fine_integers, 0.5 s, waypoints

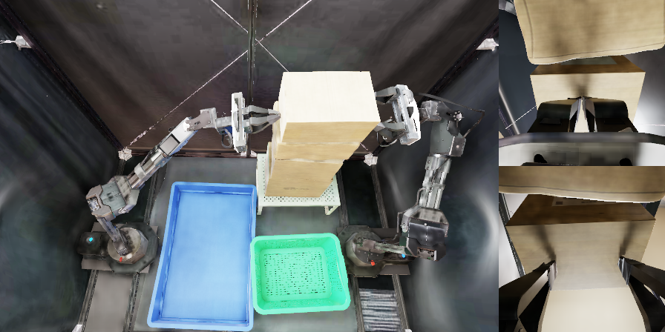R 235 -289 627, -4 99 12, -100 -3 -9, 64. L 227 -62 611, 5 -99 16, 99 7 10, 0. Camera -166 8 1139, 44 -1 -90, 1 -100 2
23470,-28949,62664,-11901,10385,12202,6420,22696,-6238,61102,10944,10459,-11644,0

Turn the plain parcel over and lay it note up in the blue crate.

16551,-27946,64476,-13065,7255,10168,6420,15910,-6916,61749,12606,7544,-9971,0
